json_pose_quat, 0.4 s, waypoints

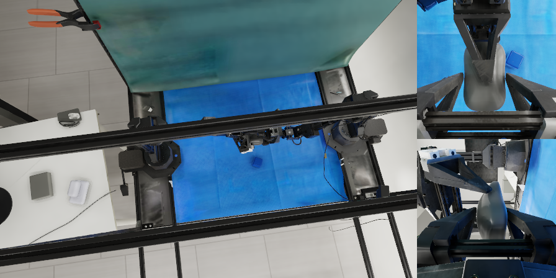R 0 21 181, -1 100 3, 0 3 -100, 36. L -1 35 196, -1 -56 -83, -100 0 1, 56. Camera -309 268 1396, 26 -4 -96, -13 -99 0
{"right": {"position": [0.000, 0.021, 0.181], "rotation": [0.719, -0.695, -0.002, 0.004], "gripper": 0.036}, "left": {"position": [-0.001, 0.035, 0.196], "rotation": [0.208, 0.678, -0.676, 0.202], "gripper": 0.056}}

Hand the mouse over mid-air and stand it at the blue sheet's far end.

{"right": {"position": [-0.010, -0.045, 0.161], "rotation": [0.690, -0.724, -0.009, 0.011], "gripper": 0.000}, "left": {"position": [-0.012, 0.051, 0.216], "rotation": [0.198, 0.660, -0.701, 0.185]}}
